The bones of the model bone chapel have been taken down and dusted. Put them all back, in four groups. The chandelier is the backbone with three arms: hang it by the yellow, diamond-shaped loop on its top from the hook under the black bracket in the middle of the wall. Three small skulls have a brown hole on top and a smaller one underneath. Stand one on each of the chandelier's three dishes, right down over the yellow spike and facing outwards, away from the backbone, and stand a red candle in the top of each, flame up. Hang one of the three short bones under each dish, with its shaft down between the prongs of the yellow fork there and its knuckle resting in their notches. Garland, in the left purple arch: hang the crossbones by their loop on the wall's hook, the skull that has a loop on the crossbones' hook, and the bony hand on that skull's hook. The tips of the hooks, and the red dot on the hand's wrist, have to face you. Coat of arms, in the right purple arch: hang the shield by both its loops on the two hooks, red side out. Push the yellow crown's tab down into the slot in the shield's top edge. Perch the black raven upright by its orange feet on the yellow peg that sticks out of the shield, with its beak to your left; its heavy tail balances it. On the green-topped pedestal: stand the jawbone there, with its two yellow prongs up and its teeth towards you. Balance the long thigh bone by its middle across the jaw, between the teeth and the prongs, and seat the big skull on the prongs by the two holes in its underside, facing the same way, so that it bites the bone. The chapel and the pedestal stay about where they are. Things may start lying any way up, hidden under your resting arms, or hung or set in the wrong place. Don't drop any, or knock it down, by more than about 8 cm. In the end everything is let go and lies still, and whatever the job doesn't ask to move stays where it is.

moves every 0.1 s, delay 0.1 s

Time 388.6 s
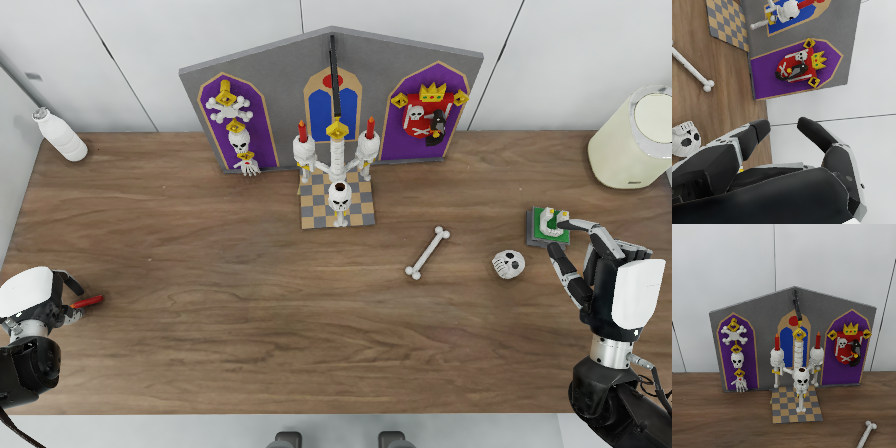C566 R578648313458537583511411545025e625650218 L377708303525596508473499596025e374613252

L505503499
L502503498
L501502498
L501501498
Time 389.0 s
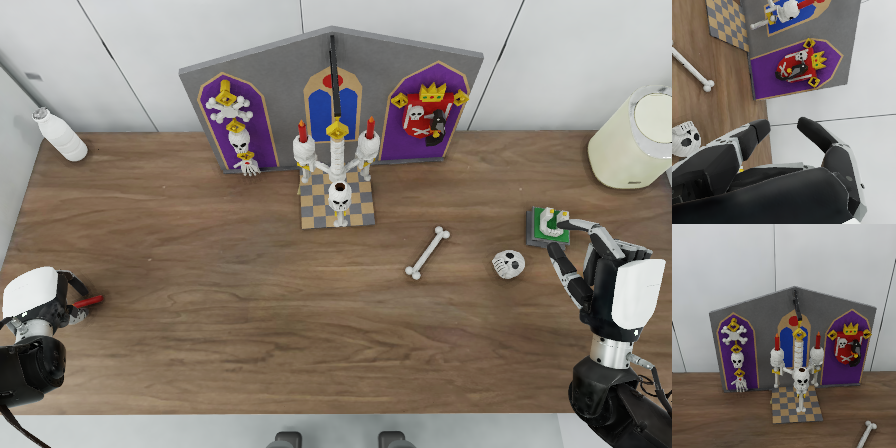C566 R578648313458537583511411545025e625650218 L377708303525596508473499596025e374613253

L501501498
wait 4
L501501499500500499478
L501501499500500500478
hold
hold
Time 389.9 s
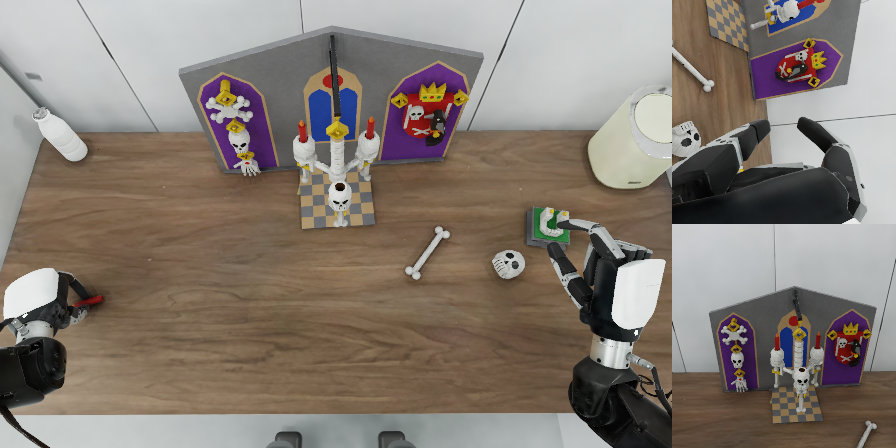C566 R578648313458537583511411545025e625650218 L378709302526596508473499596009e374613253

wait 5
L499486500
L499472501
L510469514504505499497
L518473526507509499497
